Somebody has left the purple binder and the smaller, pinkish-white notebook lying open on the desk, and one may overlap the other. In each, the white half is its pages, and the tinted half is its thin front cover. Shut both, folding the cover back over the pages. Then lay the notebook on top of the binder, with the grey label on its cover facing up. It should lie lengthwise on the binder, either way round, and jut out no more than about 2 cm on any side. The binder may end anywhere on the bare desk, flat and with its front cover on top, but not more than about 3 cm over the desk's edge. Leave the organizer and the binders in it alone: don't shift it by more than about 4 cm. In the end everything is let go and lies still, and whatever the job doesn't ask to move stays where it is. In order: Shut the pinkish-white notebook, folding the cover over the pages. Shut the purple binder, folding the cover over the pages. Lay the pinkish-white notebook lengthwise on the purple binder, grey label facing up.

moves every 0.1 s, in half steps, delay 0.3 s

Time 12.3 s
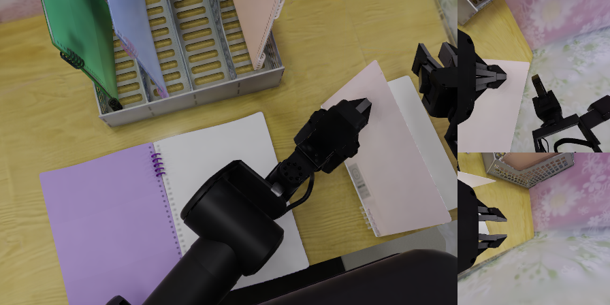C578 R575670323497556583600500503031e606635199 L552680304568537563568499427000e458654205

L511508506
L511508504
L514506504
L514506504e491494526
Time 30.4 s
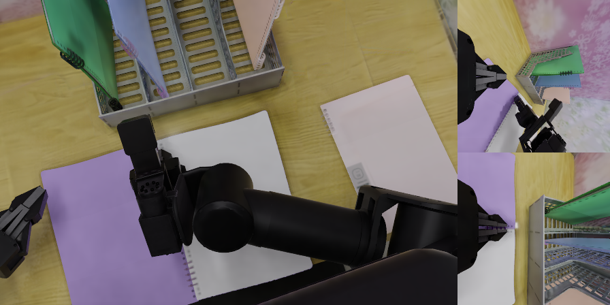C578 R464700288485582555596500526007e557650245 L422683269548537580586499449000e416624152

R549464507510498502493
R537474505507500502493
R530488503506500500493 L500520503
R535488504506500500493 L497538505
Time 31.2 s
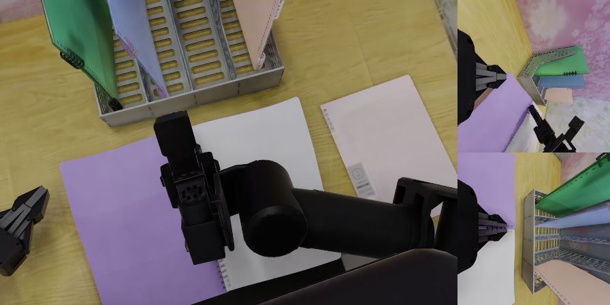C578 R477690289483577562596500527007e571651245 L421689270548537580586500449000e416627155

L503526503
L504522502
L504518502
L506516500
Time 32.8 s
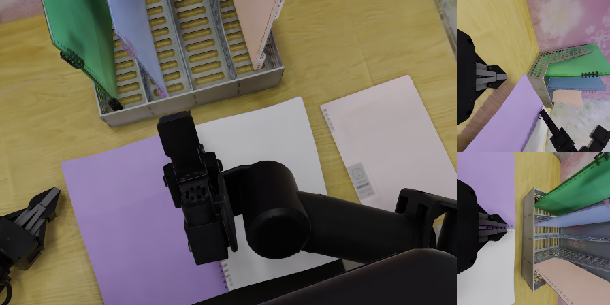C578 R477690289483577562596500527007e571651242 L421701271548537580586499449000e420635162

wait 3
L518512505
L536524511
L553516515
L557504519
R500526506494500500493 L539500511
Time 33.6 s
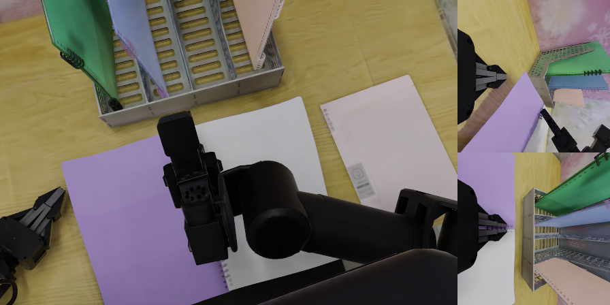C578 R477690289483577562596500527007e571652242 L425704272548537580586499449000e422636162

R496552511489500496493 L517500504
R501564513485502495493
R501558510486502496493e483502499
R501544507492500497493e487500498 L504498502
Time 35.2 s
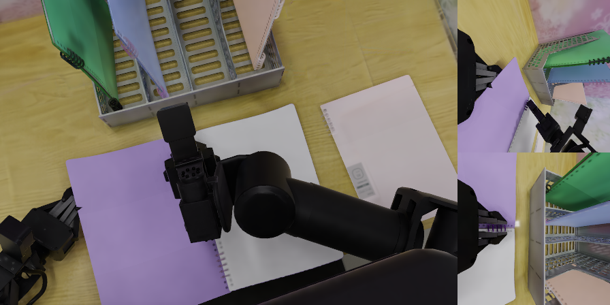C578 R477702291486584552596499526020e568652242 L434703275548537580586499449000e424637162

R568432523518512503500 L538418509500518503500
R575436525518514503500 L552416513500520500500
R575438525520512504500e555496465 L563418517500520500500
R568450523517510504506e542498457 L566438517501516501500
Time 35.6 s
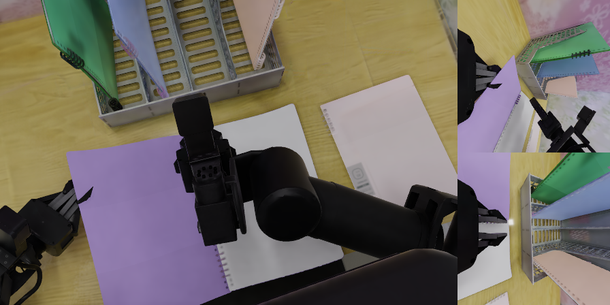C578 R487687295489577563598498519024e575651241 L441688277555537575581499441000e419632159

R560464514511510504506 L563452519503514500500
R556464515511508501500 L563464517500514500500
R533476511508506501500e512500468 L537476512500510500500
R535476512508506501500e506502455 L540482512500510500500
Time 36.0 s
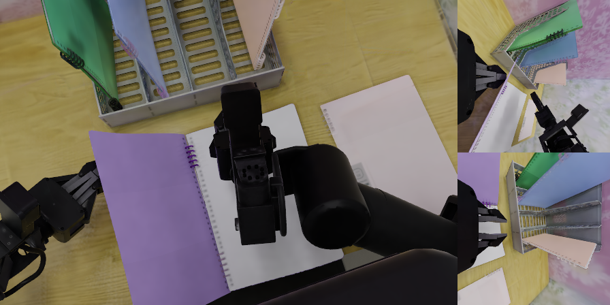C578 R501676300492569572599499512029e584650235 L454675280564537568573499432000e414630161

R546472510507508502500 L557486516500512500500
R557466516513510502500 L568480520501514501500
R536478511508506501500e511498464 L543486513500508500500
R529482506506504500500e500500455 L543492513
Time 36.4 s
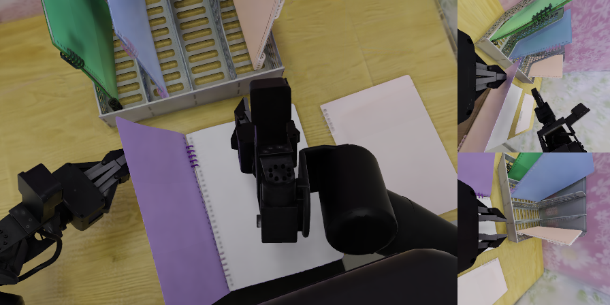C578 R507671303495564576600499508030e588650230 L462671283568537563568499427000e413631165

R538476509507506502500 L558502518
R547474514510508502500 L573500519501504499500
R529484509507504502500e503496468 L545498511
R508496501e485504465 L542506511
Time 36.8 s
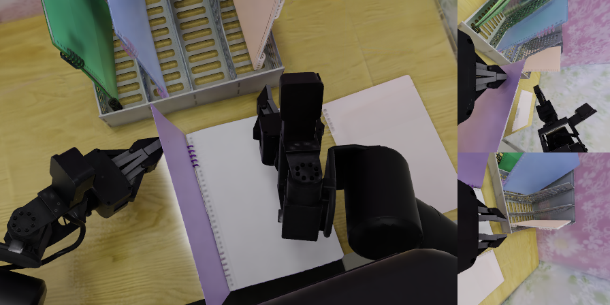C578 R517665306498558581600499503030e591649224 L474670287571538560565499424000e415636171

R502502496 L554518516
L561518515
L554520513
Re484504482 L545524511
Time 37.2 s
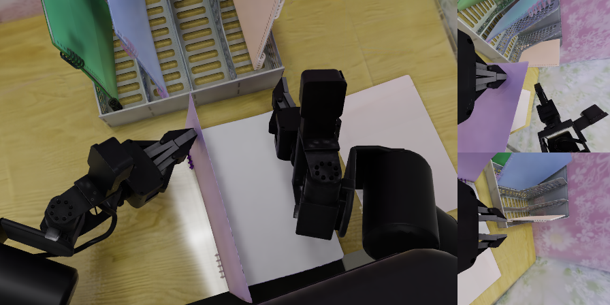C578 R520663307499556583600500502030e592648220 L485671290572537559564500423000e419641175

Re481504479 L536524508
L528518507
L517508504
L512508505
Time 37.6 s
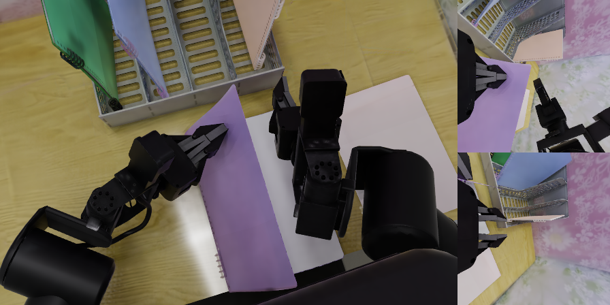C578 R520663307499556583600500501030e591648218 L495675292572537559564500423000e425645179

L512512505
L513512502
L510510502
Re488502489 L508508503
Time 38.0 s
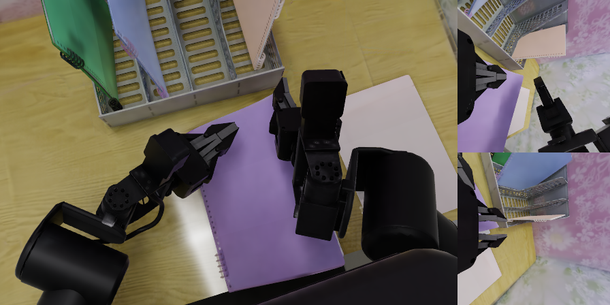C578 R520662307499556583600500501030e590648217 L498677293572537559564500423000e427646181

Re488502489 L508506503
L508508503
L507508502
L504506502
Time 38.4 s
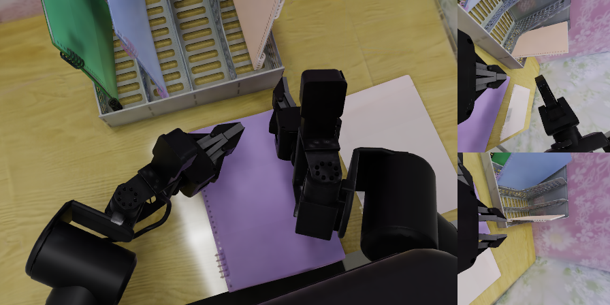C578 R520662307499556583600500501030e590648216 L500679294572537559564500423000e428647182

hold
hold
hold
hold
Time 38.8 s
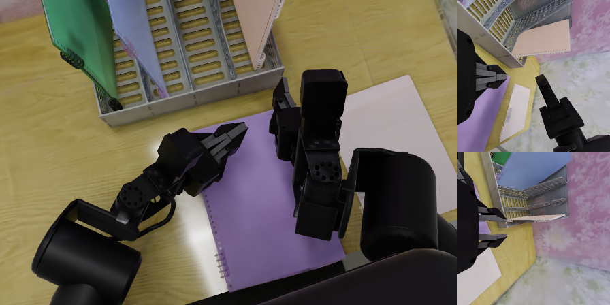C578 R520663307499556583600500501030e590648216 L501680294572537559564500423000e429647182

hold
R518510500494496500500 L476496494499492501515
R535520501490492498500 L453492489497486503515
R549528502488490495500 L436492482493482504539
R552534499486486496500 L430492481493480504531
R554534501486488496500 L430490481496482504519
R551540500488488495500 L429492480494482505532
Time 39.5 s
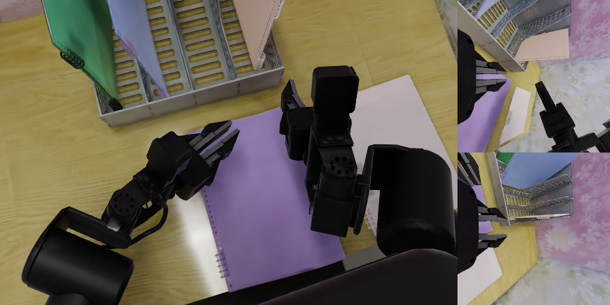C578 R525666306494561579600500507030e595646215 L493679292566539564570499429023e427645177

R545544500486488496500 L428492478493480504528
R546548497485488495500e535478501 L430490479494480502518
R538550498485488495500 L429492480493482504532
R531556496485488495500 L429492480493482504528
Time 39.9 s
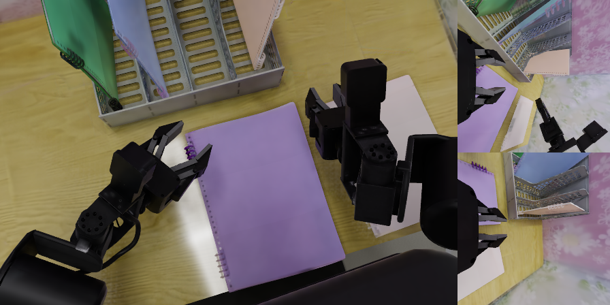C578 R534674306487569571598500518030e605641215 L479676289555543571580499439065e424641169

R527556497486486496500 L429490483494480505519
R517546495489490496500 L433492482494482505515
R513534497492494497500 L440492484496484504511
R503524497494494500500 L449494484497486503507
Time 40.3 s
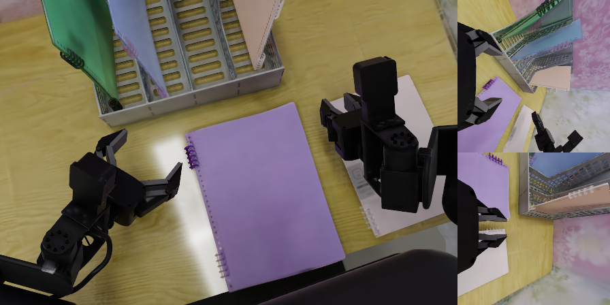C578 R540685305482576562596500528030e611637217 L464674286543548577587498451096e424637161

R503520497496496498500 L460494488496488501500
R501514499 L471496491496492501500
R500508500 L478496493499494501500
L481498493499494501500
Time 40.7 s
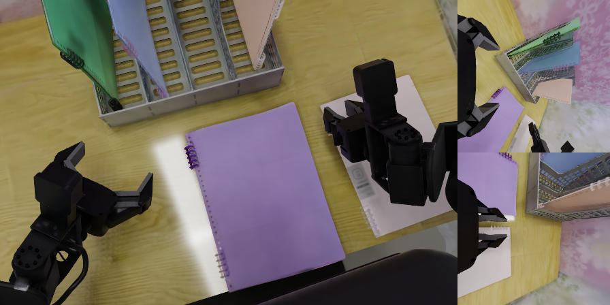C578 R542690304481579558595500532030e613636219 L454673283535550579592499461106e424634156

L482498495
L485498495497496500500
L488498495
L489498496500496500500
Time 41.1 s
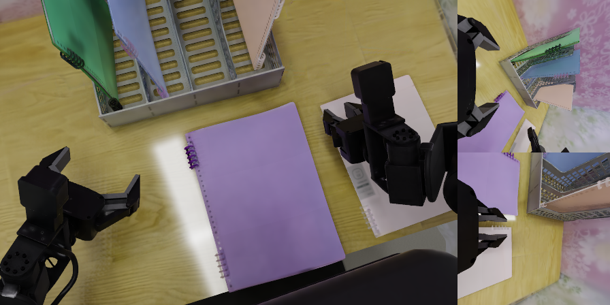C578 R542691304481580557595500532030e613636219 L450672282531551580593500464106e425633154

L489500496
L490498495499496501500
L492498497
L497500497
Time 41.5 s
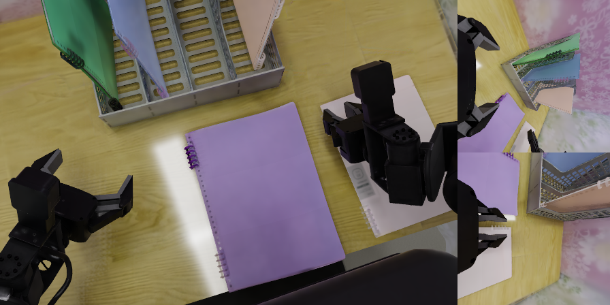C578 R542691304481580557595500532030e613636219 L448671282529552580594499466106e425632154

hold
hold
hold
hold
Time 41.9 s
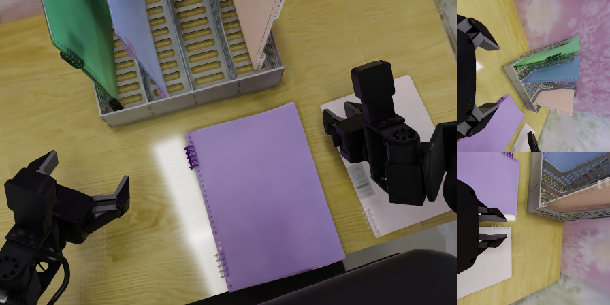C578 R542691304481580557595500532030e612636220 L446671281528553581595500468106e425632153

R498520510494500500500
R495538518493500498500
R493530514
R494526505494498500500
R497528505493500498500
R497526505
R496522504496500498500
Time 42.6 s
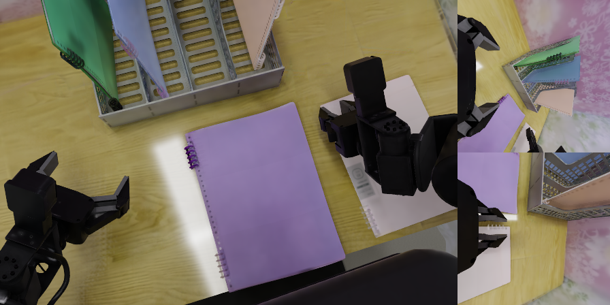C578 R541698307482582554595500532030e610638223 L446671281528553580595500468106e425632153

R497514503
R497510500
R497512497
R499514499
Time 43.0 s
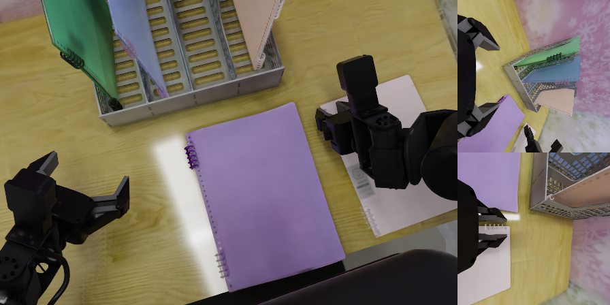C578 R541702308483584552595499532030e609640225 L446671281528553580595500468106e425632153

R499512499
R499510499
R499510499
R499506499
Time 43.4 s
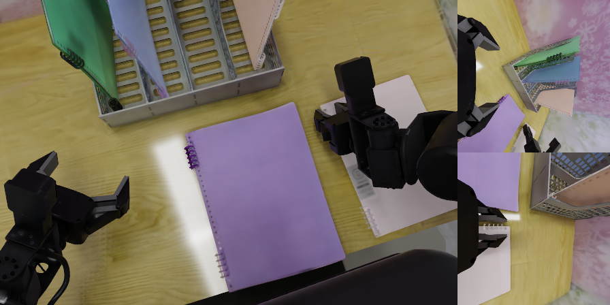C578 R541704308483584552595499532030e608640225 L446671281528553580595500468106e425632153

R500504497
R500504497499500501469
R500504497499500501469
R499506493497500500481
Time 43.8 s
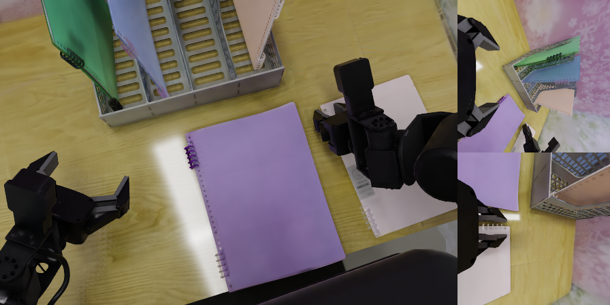C578 R541705308483584552595499532030e608640225 L446671281528553580595500468106e425632153

R502506493499500499494
R502506493499500499493
R502506493497500500493
R502506493
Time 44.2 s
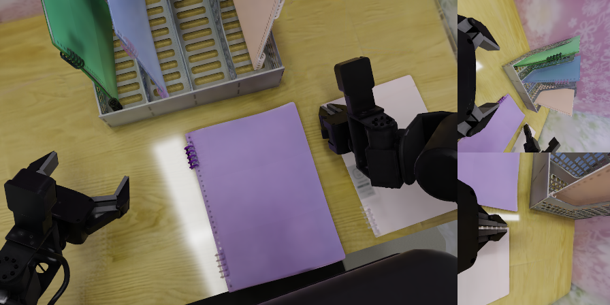C578 R540705309482583552595500532007e608640225 L446671281528553580595500468106e425632153

R502506493
R500506494
R500506494
R500506494
R500506494
R500506494
R500506494
R500506494
R500506494
R500506494
R500506494
R500506494
R503484495
R503464495
R494422502
R488392508
R456394504507500502493
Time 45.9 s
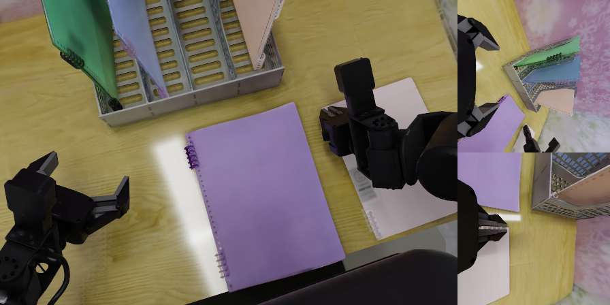C578 R541703307483585550595500532007e607641225 L446671281528553580595500468106e425632153

R431410497507500502493
R417442488504498504493e426538512
R423464488e434530510
R424474484
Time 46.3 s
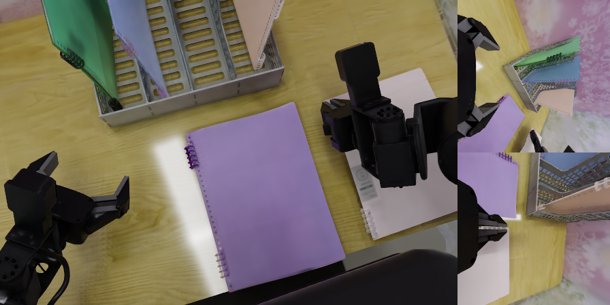C578 R534685304484585550595499532007e602644226 L446671281528553580595500468106e425632153

R451482493
R452488491
R441490488501504501493e461512510
R426490483e453512510
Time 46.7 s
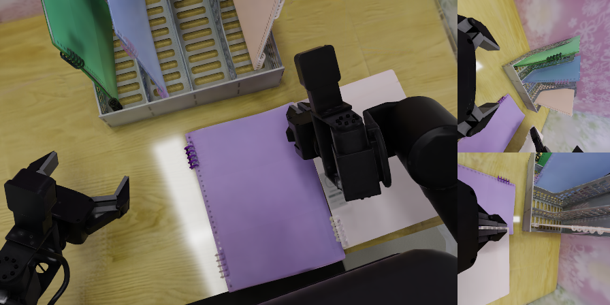C578 R521681301483584551594500533007e590649228 L446671281528553580595500468106e425632153

R454492493
R452494491501502501493
R443496489
R423494480501502504493e453508507
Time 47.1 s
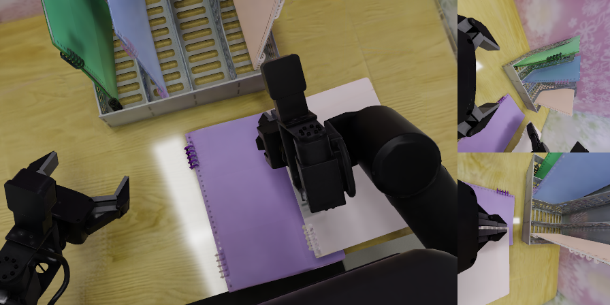C578 R510680298483584551595500532007e582651229 L446671281528553580595500468106e425632153

R454494490e479502513
R458498492501502501493
R455500494
R448498490
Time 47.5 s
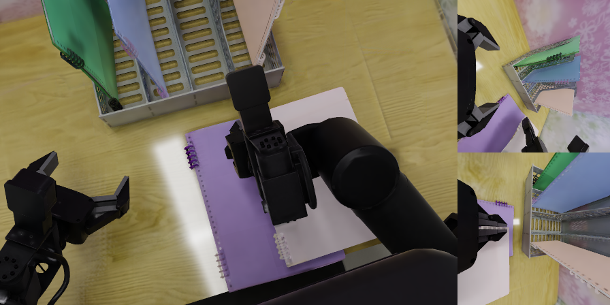C578 R499681294484584551595500530007e574653229 L446671281528553580595500468106e425632153

R459498493501504501493
R468498497e488500516
R479496497e500498521
R486498502
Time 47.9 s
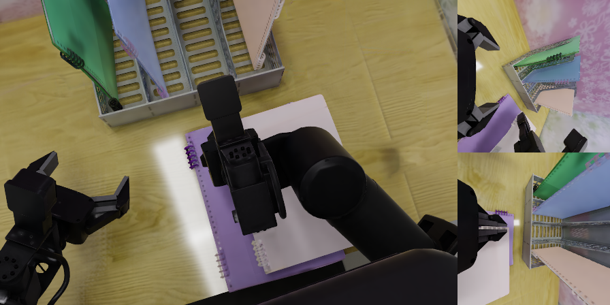C578 R491682292486584552596499528007e569653230 L446671281528553580595500468106e425632153

R484500500
R484498500
R486496502501504501493
R487498503e500498516
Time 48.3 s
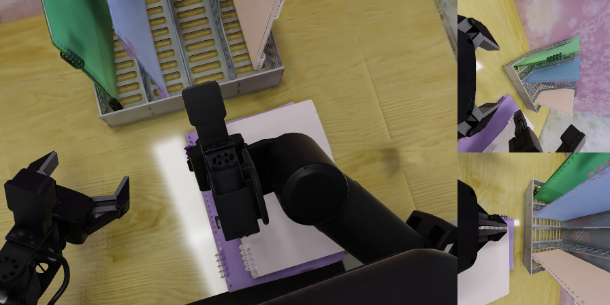C578 R487683291486584552596499528007e568653231 L446671281528553580595500468106e425632153

R487498501e504498520
R490498504
R491496502
R494494505
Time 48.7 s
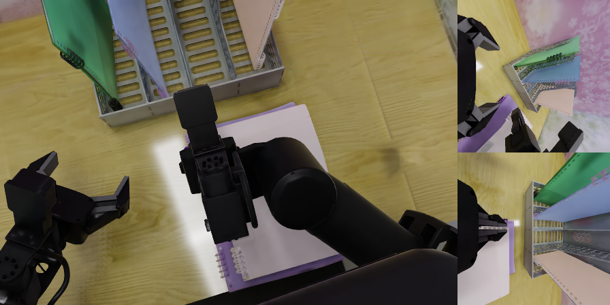C578 R485684291486584552596499526007e567653232 L446671281528553580595500468106e425632153

R497492505
R497492505
R497494505
R497492505
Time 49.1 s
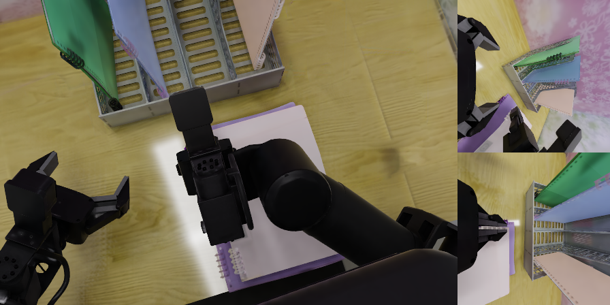C578 R484685290487584552596499527007e566653233 L446671281528553580595500468106e425632153

R498494504
R500496503
hold
hold
hold
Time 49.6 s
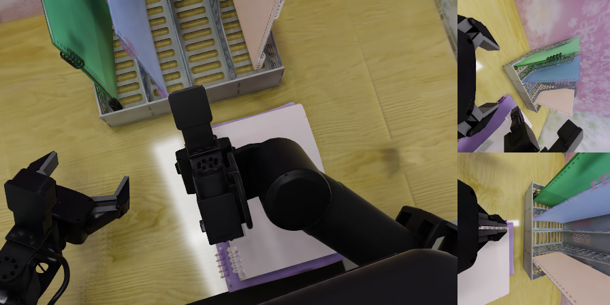C578 R483684291486584553596499526007e566653234 L446671281528553580595500468106e425632153

R500520500504500502493
R500540500508500503493
R503558495
R502558496
R501538499
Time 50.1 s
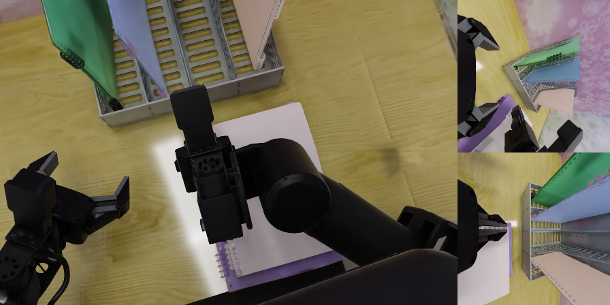C578 R483687292485581556597501526007e568653233 L446671281528553580595500468106e425632153

R503532497497500497493
R500534500
R500532500496500498493e505498514
R500520500e506498519
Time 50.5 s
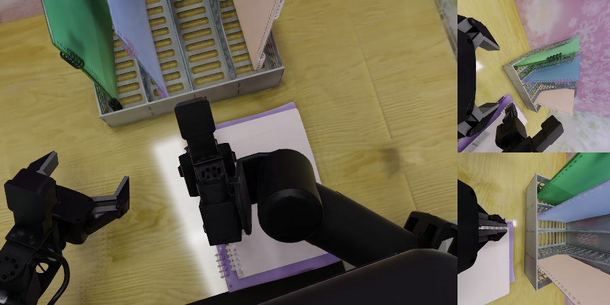C578 R483695292485582555597500526007e570653233 L446671281528553580595500468106e425632153

R503516503
R500518500496500498493
R501516499
R500508500
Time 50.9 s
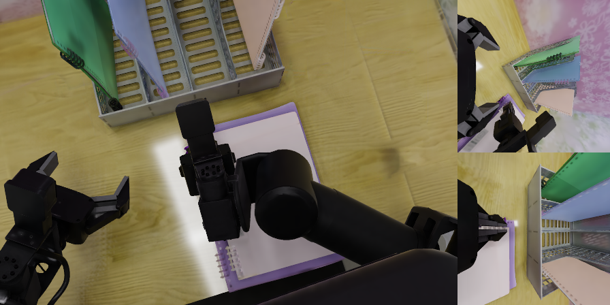C578 R483700292485583554597500526007e570653235 L446671281528553580595500468106e425632153

R500510500e506498516
R500512500e507498517
R503514500
R500512497
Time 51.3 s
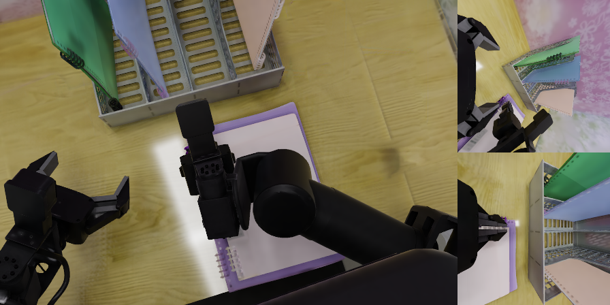C578 R483702292486584553597501525007e570652236 L446671281528553580595500468106e425632153

R501510499
R501506499
hold
hold
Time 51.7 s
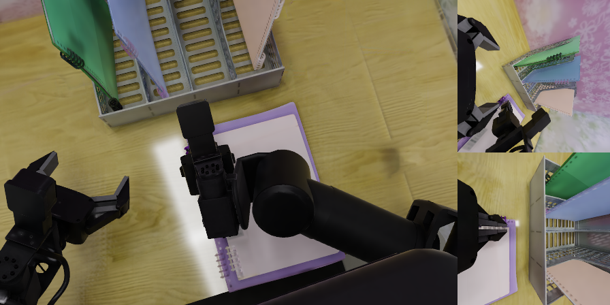C578 R483704292486584553597500525007e571652238 L446671281528553580595500468106e425632153

hold
R501502499500498500515
R501502499500498500515
R500500500500500500511
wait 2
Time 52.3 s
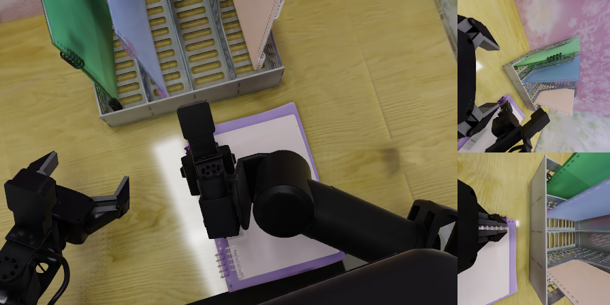C578 R483704292486584553597500526018e571652238 L446671281528553580595500468106e425632153

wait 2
R500480500
R500460500
R507442499503500500527
R517434498507500502527
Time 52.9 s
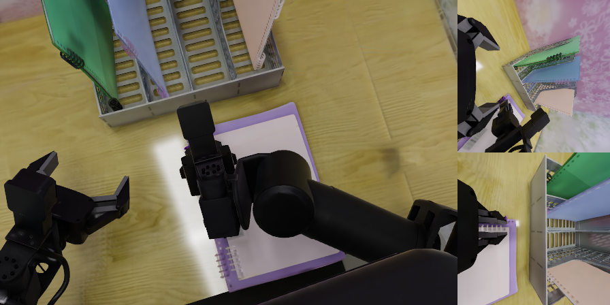C578 R483703292486584552597500526020e572652238 L446671281528553580595500468106e425632153

R536432492508500503540
R552434486508500503534
R561436484508500503540
R565440483507500502537
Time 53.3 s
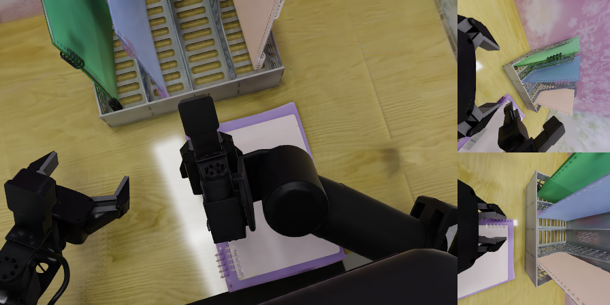C578 R487690292486582556597499526054e576652237 L446671281528553580595500468106e425632153

R562448485507500502525e547492456
R558452487507500502511e540492446
R535476488
R512494495
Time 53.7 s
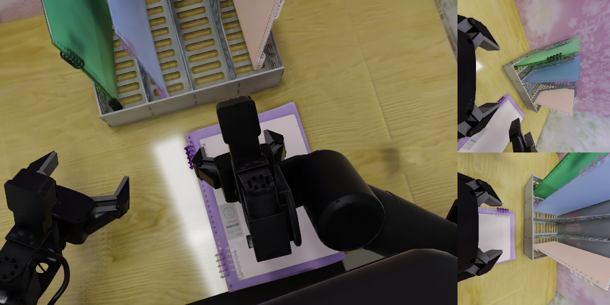C578 R500677289484577561596499526104e586650234 L446671281528553580595500468106e425632153

hold
hold
hold
hold
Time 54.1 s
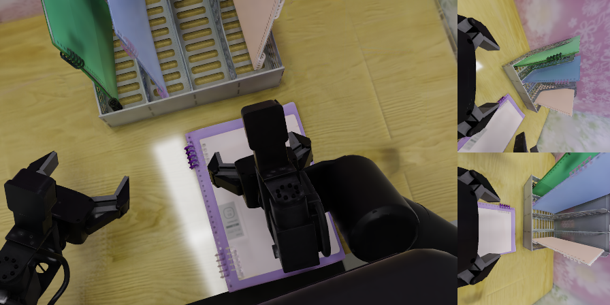C578 R504674287484577562597500526106e589649229 L446671281528553580595500468106e425632153

hold
hold
hold
hold
